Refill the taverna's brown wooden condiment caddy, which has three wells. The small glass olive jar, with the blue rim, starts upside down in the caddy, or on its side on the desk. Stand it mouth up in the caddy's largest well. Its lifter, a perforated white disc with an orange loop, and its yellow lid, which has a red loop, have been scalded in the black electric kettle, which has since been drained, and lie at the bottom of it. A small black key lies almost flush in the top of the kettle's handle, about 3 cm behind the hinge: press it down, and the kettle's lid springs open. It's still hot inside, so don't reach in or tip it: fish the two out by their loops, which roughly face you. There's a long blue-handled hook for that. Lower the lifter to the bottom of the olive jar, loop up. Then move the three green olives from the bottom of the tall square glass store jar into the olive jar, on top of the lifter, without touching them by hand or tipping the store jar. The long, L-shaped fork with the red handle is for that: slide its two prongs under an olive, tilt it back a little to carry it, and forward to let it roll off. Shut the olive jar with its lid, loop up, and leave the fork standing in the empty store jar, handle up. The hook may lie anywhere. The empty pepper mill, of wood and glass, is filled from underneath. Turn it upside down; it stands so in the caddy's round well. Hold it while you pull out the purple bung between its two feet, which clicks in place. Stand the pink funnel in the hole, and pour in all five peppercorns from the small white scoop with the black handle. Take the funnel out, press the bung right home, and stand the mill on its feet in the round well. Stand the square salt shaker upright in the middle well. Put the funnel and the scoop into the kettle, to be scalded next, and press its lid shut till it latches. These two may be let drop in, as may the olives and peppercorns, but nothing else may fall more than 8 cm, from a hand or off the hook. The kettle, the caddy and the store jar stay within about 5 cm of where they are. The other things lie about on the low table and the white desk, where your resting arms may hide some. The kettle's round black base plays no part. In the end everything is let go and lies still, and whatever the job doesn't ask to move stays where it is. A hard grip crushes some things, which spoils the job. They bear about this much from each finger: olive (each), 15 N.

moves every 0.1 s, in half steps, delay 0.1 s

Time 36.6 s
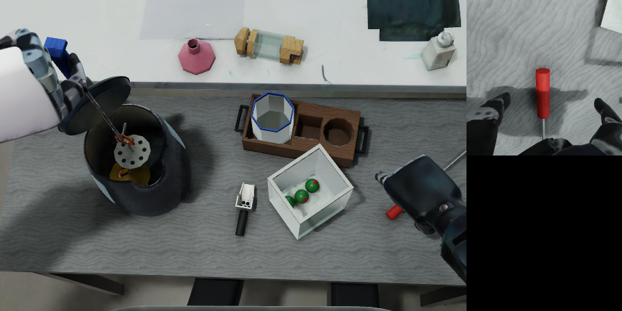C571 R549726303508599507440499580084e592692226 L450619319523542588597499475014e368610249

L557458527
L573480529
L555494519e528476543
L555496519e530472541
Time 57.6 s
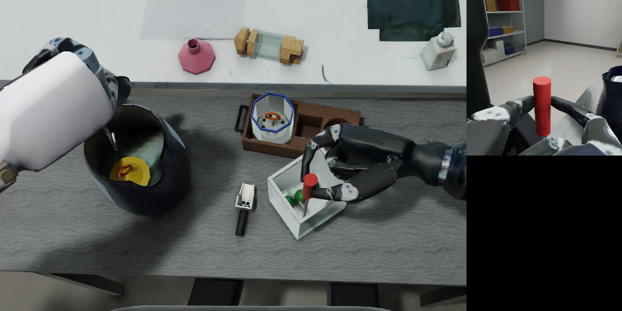C571 R511673298417510445445503584014e608657260 L450627319478543588597511519014e372604256

R498526500
R498526500
R498526498
R500520498
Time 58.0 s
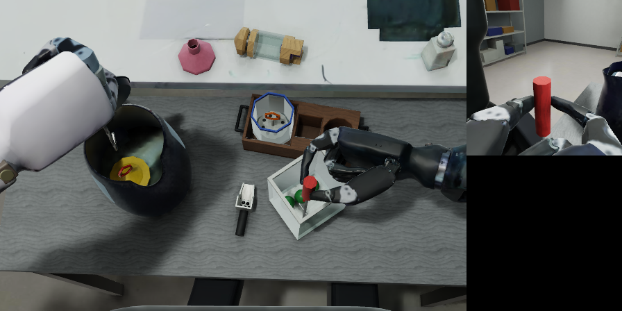C571 R511676298417510446445502584014e607659260 L450627319478543588597511519014e372604256

R500514498
R500510500
R498508500
R498508500
R498508498
R500508500
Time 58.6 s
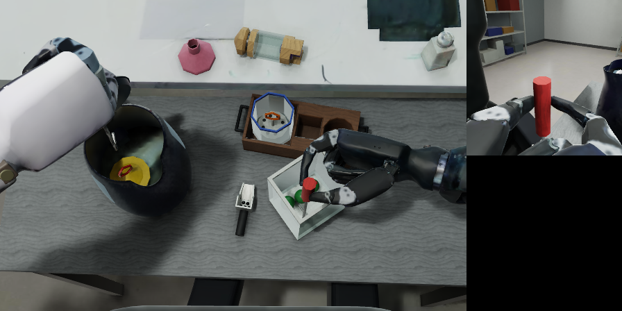C571 R510678298417510445445503584014e607660259 L450627319478543588597511519014e372604256

R500506500
hold
hold
hold
